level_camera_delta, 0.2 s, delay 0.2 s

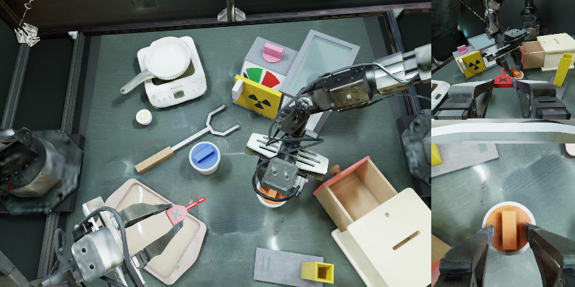R 78 657 153, -21 85 -49, -92 0 39, 36. L -102 500 72, 78 35 52, 51 14 -85, 25. Camera 732, -6 93 36, 100 7 0

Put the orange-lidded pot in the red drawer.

R500500500500501500468 L520515507469506490489
